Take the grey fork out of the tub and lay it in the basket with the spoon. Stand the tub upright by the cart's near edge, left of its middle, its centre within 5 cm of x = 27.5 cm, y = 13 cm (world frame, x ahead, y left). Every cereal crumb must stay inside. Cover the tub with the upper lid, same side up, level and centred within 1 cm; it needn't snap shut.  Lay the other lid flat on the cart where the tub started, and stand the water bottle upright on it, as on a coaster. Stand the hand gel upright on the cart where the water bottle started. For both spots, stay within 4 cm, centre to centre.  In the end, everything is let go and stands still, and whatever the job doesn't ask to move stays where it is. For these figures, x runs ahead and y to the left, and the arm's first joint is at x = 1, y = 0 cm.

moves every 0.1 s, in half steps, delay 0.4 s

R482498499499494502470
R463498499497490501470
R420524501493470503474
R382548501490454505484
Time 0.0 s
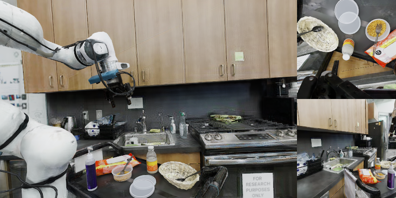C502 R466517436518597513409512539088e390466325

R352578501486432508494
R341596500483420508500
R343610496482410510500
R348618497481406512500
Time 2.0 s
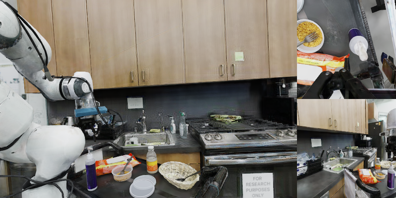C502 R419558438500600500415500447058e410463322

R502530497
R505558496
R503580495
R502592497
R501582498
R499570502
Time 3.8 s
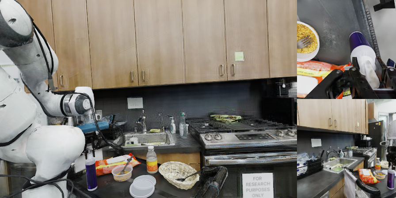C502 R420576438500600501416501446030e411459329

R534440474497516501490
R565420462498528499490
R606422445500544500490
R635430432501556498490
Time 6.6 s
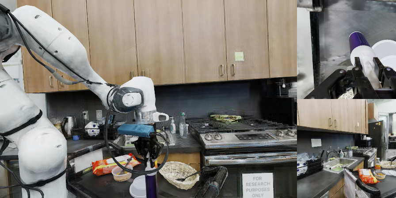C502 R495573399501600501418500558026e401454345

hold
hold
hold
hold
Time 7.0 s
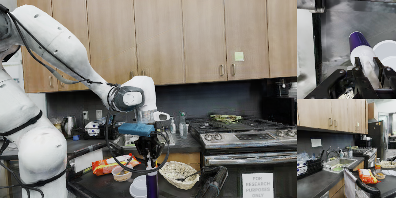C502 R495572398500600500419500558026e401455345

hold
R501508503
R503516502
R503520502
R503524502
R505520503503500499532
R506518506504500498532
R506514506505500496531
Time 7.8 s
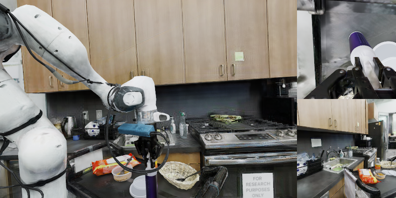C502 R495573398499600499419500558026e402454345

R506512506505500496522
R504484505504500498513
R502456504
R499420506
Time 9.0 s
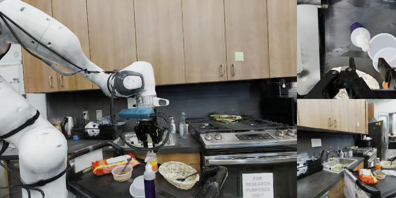C502 R496558403503600500418502558039e397456342

R426576673516496496500
R427582671516496496500
R430586670516496496500
R432590669515496498500
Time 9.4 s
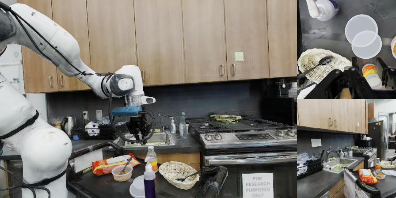C502 R485558427506600506416502555035e400455343

R435594669514496497500
R443604667513498498500
R451614662510498499500
R469612628507498500500
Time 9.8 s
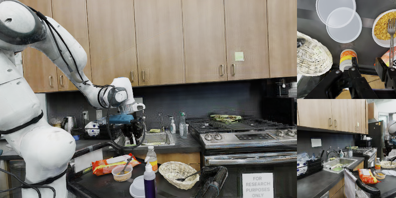C502 R475568452511598514414502552035e409452354

R485608598506498501500
R499578560
R505548534
R506522518
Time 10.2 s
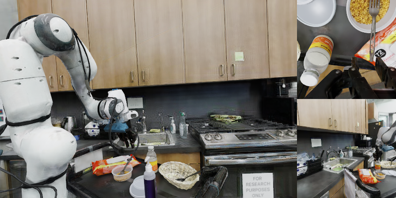C502 R465580474514597520413502549035e418452373

R504506509
R501500505
hold
hold
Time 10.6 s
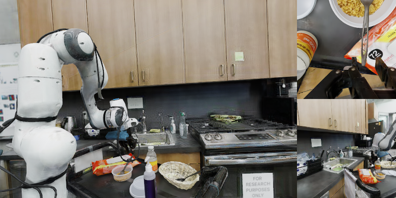C502 R464591483512597521413501549035e427455386

R499504497
R499504497
R498504496
R498502496
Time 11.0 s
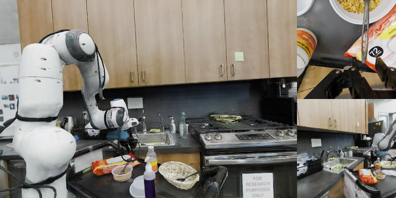C502 R465591484513597522413500549035e428456387

R498502496
hold
hold
R495484490
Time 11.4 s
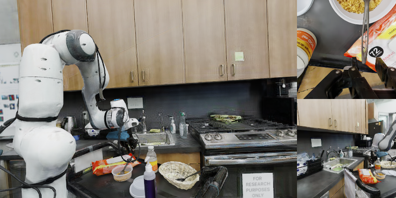C502 R465591484513597523413500549035e428456387

R490468485
R484472476
R479480466
R482504468
R487524476
R496542491
R502556504
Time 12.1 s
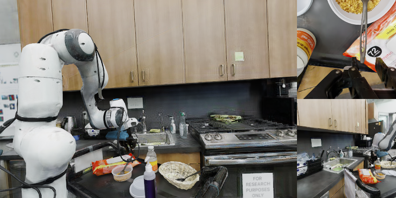C502 R464590484513596523413500549035e427455387

R508560510
R512560514
R515546518
R514532520
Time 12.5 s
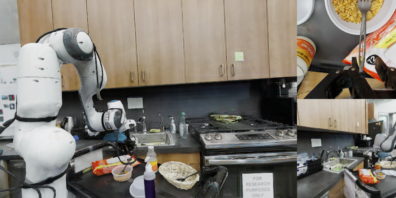C502 R461593481513597523413500549035e427455386

R511518521
R507508519
R507502516498502499464
R506500513498502499464
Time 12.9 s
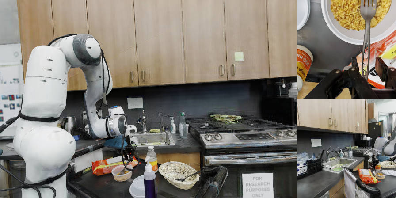C502 R462602480512597523413500549035e432458392

R507500511499502497468
R508500510498500499478
R506502509498500499487
R504502505498500499488
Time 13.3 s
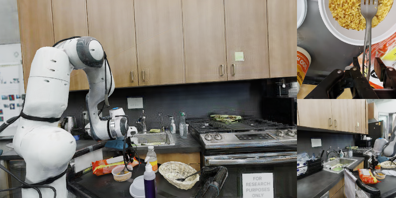C502 R462603481512597523413499549027e434459394

R502502497498500499488
R499500490
R500474493
R502448497
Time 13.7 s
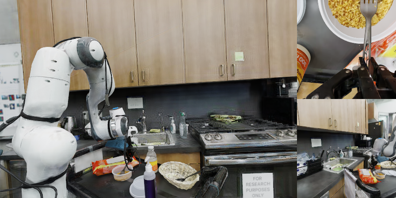C502 R463603483513596523413499549012e434459395

R512402503495496501490
R523360505491488499490
R550342486487478499490
R574340467484470500490
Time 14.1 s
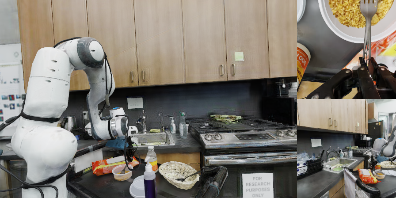C502 R463603483513596523413500550012e433459394

R601372442478464501490
R620402425476460504490
R631438416474456505490
R635462413473452507490
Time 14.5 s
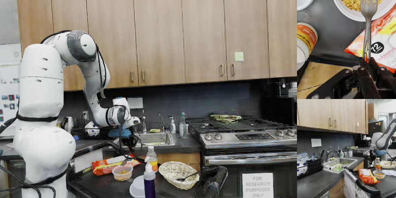C502 R468587486511597519411501546012e428456387

R633484415471450508490
R634502418471448508490
R634530422470448507490
R633552427468448506490
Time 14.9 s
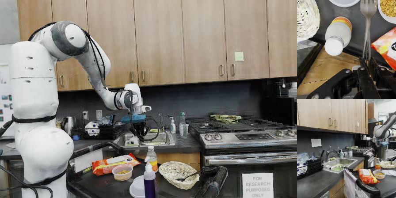C502 R486572476509599509404506528012e426453380

R618586436470450507490
R605612447473452507490
R578636463475456506490
R558648477478460505490
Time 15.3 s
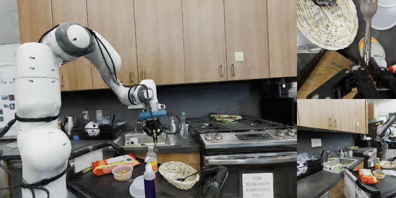C502 R506571462506600496400506505012e432455382

R539632493485468505490
R526612504491474504490
R518568509496482502490
R515530509500488500490
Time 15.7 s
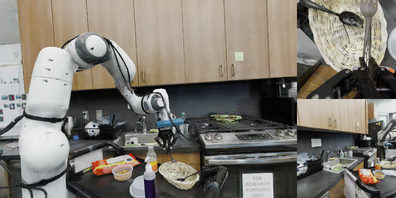C502 R520587453506598482401503483012e444461390

R511504509503492499490
R509492508504492500490
R506492506504494500490
R504494505504494500490
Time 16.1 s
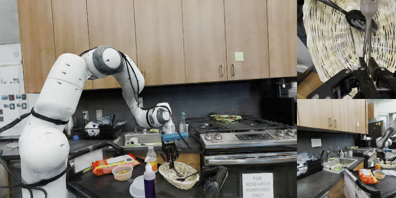C502 R523604451506597475404499474012e453469398

R502496501
hold
hold
R498498496
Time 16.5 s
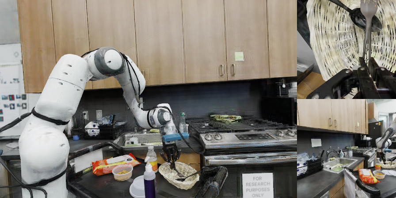C502 R524604452507597476404500472012e454470399

R495498497
R491498499
R490498501
R490498501
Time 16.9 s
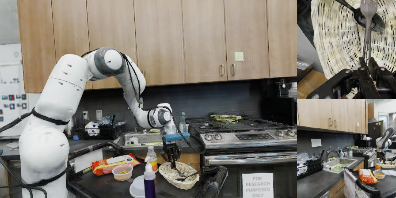C502 R525604453507597477405500470012e454470399

R494498499
R497498498
hold
hold
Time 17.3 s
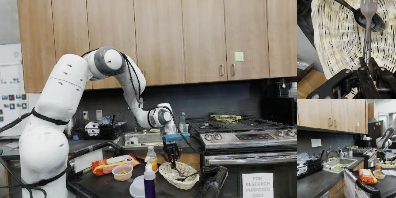C502 R525604453507597477405500470012e454469398

hold
hold
hold
hold
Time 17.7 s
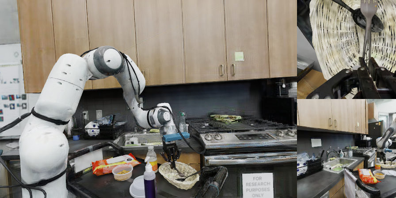C502 R525604452507597477405500470012e454469398

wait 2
R503504495
R506506490
R507512488
R509516489
R507528492
R507540497
R505542499
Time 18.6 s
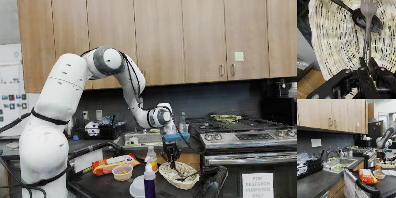C502 R525604452507597478404500471012e454469398

R508542498
R510532499497498498520
R513522498497500498520
R513516498497500498519
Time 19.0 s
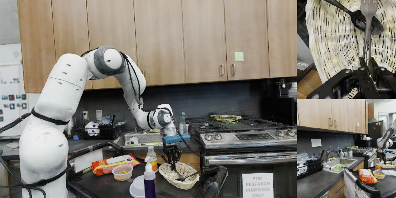C502 R524606451506597478404500471012e454469398

R514512499497500498510
R513486506
R510460511
R486418512500500496500
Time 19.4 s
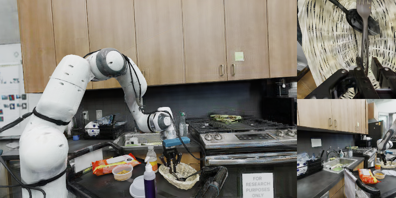C502 R524610451506597478404499471027e456471399

R458382512502500497500
R408370498505500499500
R365372479508502498500
R328402468508502498500
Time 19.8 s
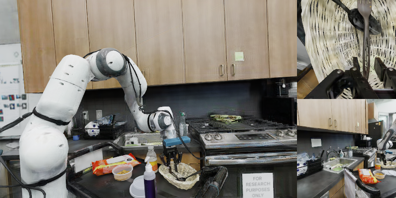C502 R525608452507598479404500471032e454470398

R307430463511504497500
R299462472514504497500
R300484482516506496500
R306502492518506494500
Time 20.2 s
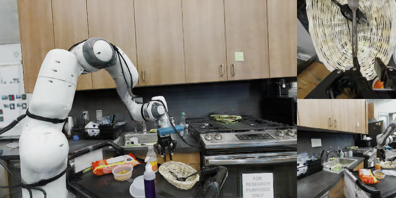C502 R516592455509598484405503470032e445462391

R311512503518506494500
R316520510518506494500
R320524515518506494500
R328530517515504495500
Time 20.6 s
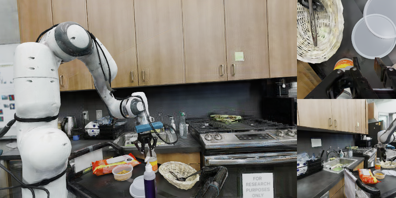C502 R488587453509599490404506471032e428454380

R334536519513504494500
R371540515511504497500
R406542513508504498500
R453530509504502498500
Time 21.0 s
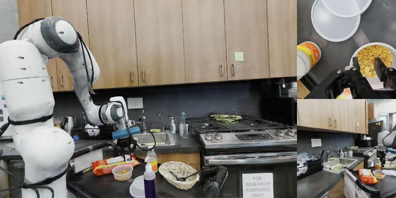C502 R461591456511599498404510473032e418452374

R479520508
R492512509
R498506511
R499504509
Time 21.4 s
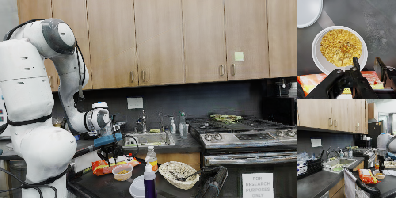C502 R441597458513599503404513475032e415452374

R499504509
R499504509
R499502509
R500500507
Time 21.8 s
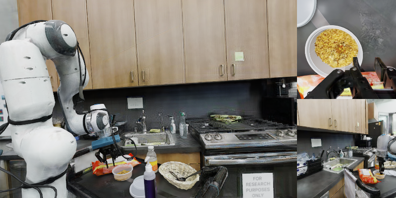C502 R439598458513599503404513475032e415452376

R501500505
hold
hold
hold
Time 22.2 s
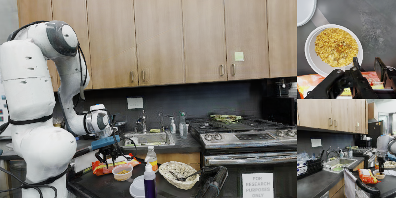C502 R439599458513599503404514475032e416452377

hold
hold
R507518497
R510538499
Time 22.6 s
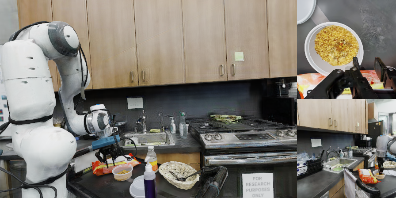C502 R439599459513599503404513475032e417452378

R510550499
R505556503
R499548506
R497536510
R497522510
R498510508
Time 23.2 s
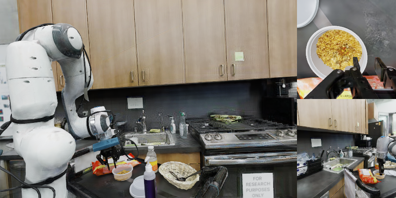C502 R441603458515599503404515475032e419453381

R499506506502502501468
R500502504503502499468
R500502504503500499472
R501502503502500501482
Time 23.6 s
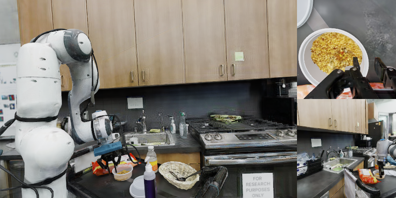C502 R441608458514599502404514475032e424455386

R499500497502500501491
R500498493502500501492
R498474492502508501492
R496450491502516501492
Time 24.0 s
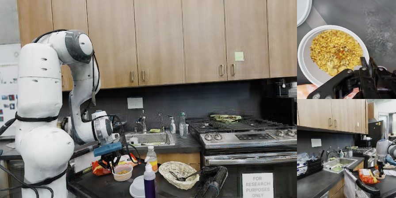C502 R441608459514599503404514475008e425455387

R478428482502534501492
R460412466499548497492
R430428446498568496492
R407450430499584495492
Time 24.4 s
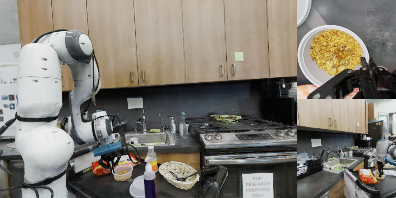C502 R441608459513599503403513478008e424455386

R394484417499594495492
R391510413498600496492
R415530425499584497492
R439542439498566499492
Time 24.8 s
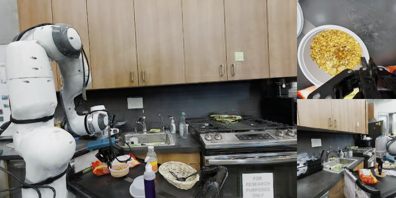C502 R436600458512599500401512504008e416453379

R467530459498542499492
R484520476499524502492
R494512487499512502492
R498506492501506503492
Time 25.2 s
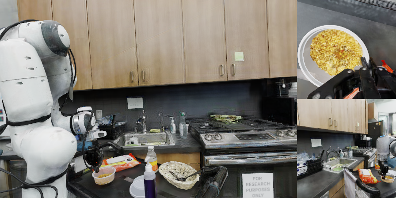C502 R420602449512599494412514546008e409452374

R498504492
R497502493
R498502492
R497502493
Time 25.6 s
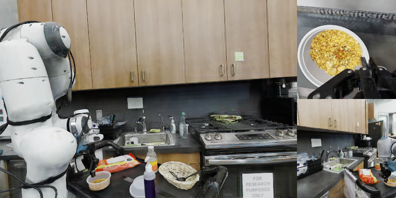C502 R418604446512599492419515557008e409452375

R499500495
hold
hold
hold
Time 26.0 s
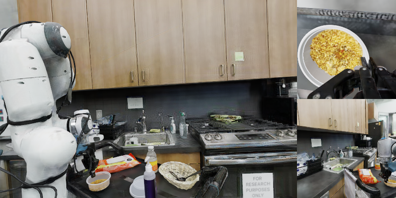C502 R417605446511599492420514558008e409452375

R503496499
R503496499
R503496499
hold
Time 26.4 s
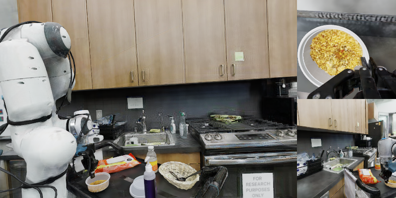C502 R417605445510599492420513559008e409452375

hold
hold
hold
hold
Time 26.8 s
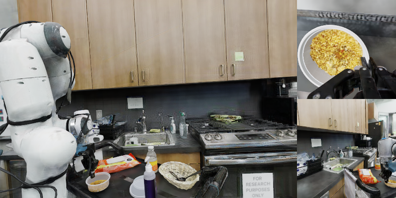C502 R417605445510599492420513558008e409452375

hold
hold
R498510503
R498518508
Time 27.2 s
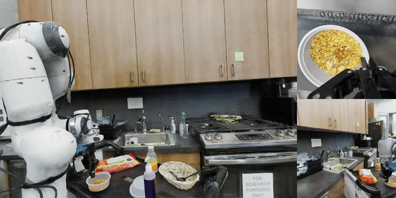C502 R417605445511599492419513558008e408452374

R498524508
R499528509
R498526508498502499522
R498522508500504500522
R497518510500504500521
R495514511499504502511
R493492512
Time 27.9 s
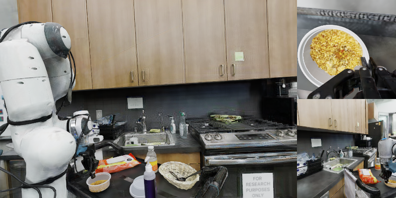C502 R418606445512599492419514557008e409452375

R491470515
R509458512501504503500
R530448504502504501500
R580450492505510499500
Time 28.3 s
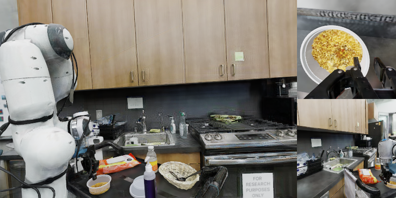C502 R418607445512599492419515557030e410452377

R619458481507516500500
R648470468511524502500
R664482461512528503500
R670492463514532504500
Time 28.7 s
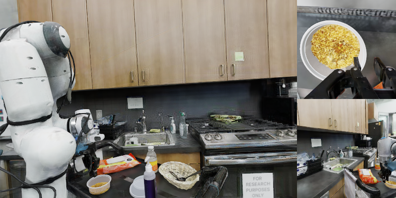C502 R419603447510599493421512560030e408452374

R669500464516532505500
R662508468516530505500
R657518473514526504500
R622534480511518505500
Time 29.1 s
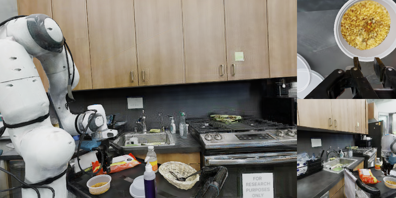C502 R440599444509600497429508569030e408452368

R592546491506512506500
R556542501501506505500
R531532507
R518520509
